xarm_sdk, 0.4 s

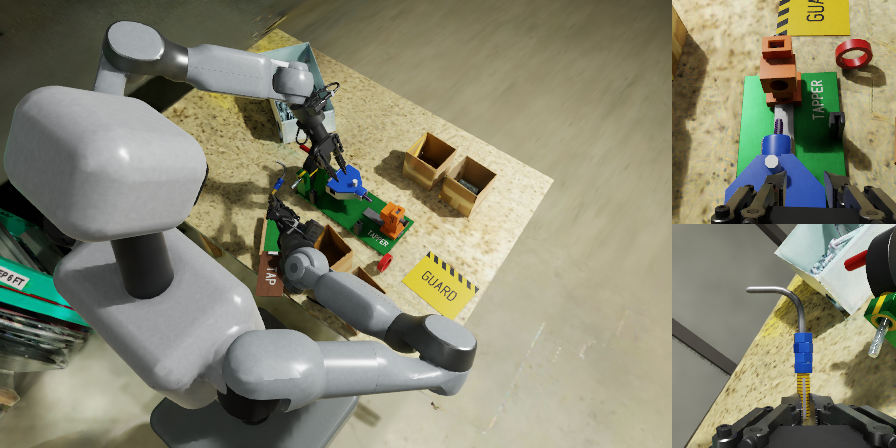R 393 172 131, 45 84 -31, 49 -52 -70, 10. L 550 60 160, 3 -54 -84, -100 2 -5, 33. Camera -47 -406 1143, 41 33 -85, 63 -77 0
right.set_servo_cartesian([393.0, 171.6, 131.3, -113.8, -40.0, -12.2])
right.set_gripper_position(92)
left.set_servo_cartesian([549.9, 59.6, 160.1, -176.4, -32.3, -93.2])
left.set_gripper_position(312)

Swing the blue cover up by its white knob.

right.set_servo_cartesian([393.0, 171.7, 131.1, -113.8, -40.0, -12.1])
right.set_gripper_position(0)
left.set_servo_cartesian([581.4, 36.9, 123.9, -179.6, -30.0, -91.1])
left.set_gripper_position(322)
